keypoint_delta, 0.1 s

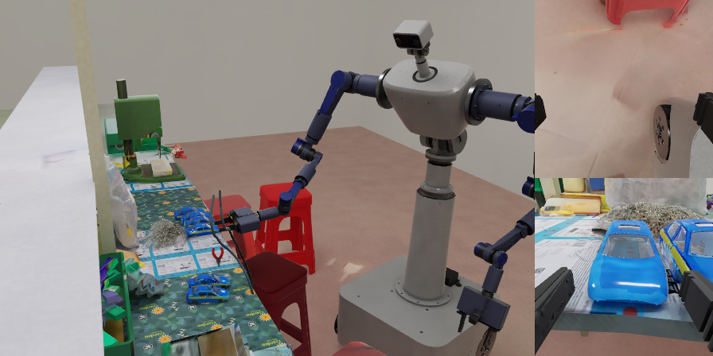R -192 837 1726, -93 9 -36, -36 0 93, 60. L 707 1065 1336, -27 94 -21, -65 -2 76, 82. Base. Camera 857, 0 34 94, 100 0 0

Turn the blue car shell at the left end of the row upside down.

R497500497502500497499500505 L500500500500500500501500500 B500500500
